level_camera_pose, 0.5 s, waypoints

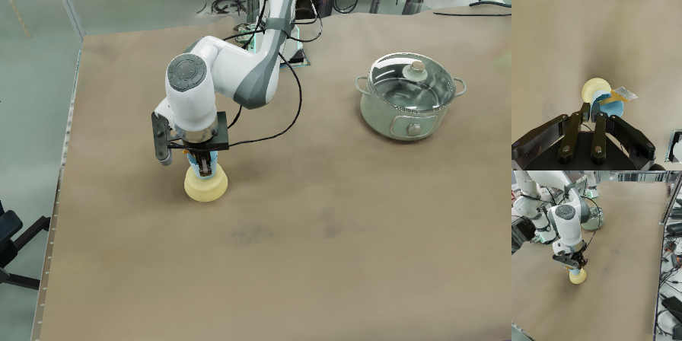R -125 866 613, -2 99 14, -21 -15 97, 3. Camera 989, 0 82 57, 100 0 0
R469716403498599514479485597003

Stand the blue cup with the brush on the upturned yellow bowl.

R468717402497599513480487597000
